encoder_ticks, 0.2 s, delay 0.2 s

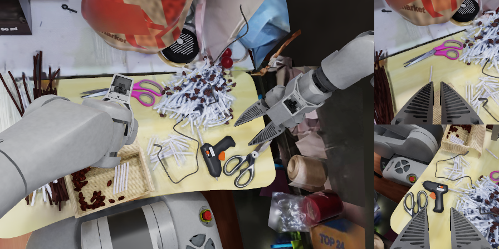R joints 34 -48 -151 -55 45 38 66, 491 -352 112, -14 32 -94, 93 37 -1, 54. L joints -33 11 131 -77 -145 31 27, 594 -30 87, 30 -16 -94, -46 -89 0, 16. Camera 388 38 799, 21 -31 -93, -26 -93 26
2438,1506,335,1426,2560,2481,2803,54,1675,2168,3536,1174,396,2403,2355,16

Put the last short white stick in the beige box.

2438,1506,335,1426,2560,2481,2803,55,1757,2097,3541,1387,508,2485,2211,17
